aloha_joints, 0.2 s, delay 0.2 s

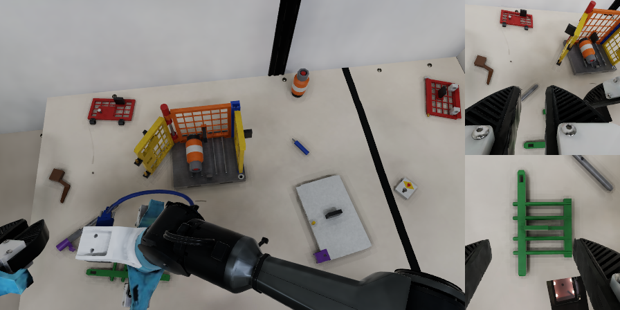R joints 58 109 -85 13 48 -27, 211 137 89, 5 42 -91, 98 -19 -3, 81. L joints 33 51 -39 -50 62 58, 256 266 204, 71 -34 -62, -23 -94 25, 20. Camera 119 -21 686, 41 -5 -91, -13 -99 0
[0.582, 0.888, -0.681, -0.871, 1.084, 1.004, 0.21, 1.013, 1.909, -1.477, 0.229, 0.829, -0.472, 0.83]

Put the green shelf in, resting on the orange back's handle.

[0.582, 0.888, -0.681, -0.871, 1.084, 1.004, 0.21, 1.017, 1.950, -1.467, 0.239, 0.779, -0.484, 0.60]
